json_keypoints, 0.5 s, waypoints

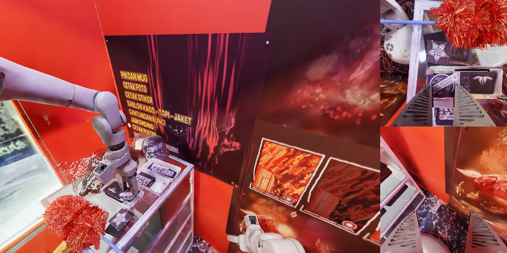R 439 -226 -213, 48 1 -88, -1 -100 -2, 119. L 492 287 74, 0 0 -100, 43 90 0, 49. Base. Camera 58 25 644, 87 0 -50, 0 -100 0
{"right": {"points": [381.3, -227.0, -107.8, 439.7, -156.1, -211.6, 437.8, -295.0, -214.6]}, "left": {"points": [492.2, 287.0, 194.3, 506.8, 318.3, 74.3, 477.0, 255.7, 74.4]}, "base": [0.0, 0.0, 0.000]}

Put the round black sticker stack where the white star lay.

{"right": {"points": [381.2, -227.0, -108.0, 439.8, -156.1, -211.7, 437.8, -295.0, -214.7]}, "left": {"points": [492.4, 286.8, 166.7, 507.0, 316.6, 46.6, 478.2, 256.3, 46.7]}}
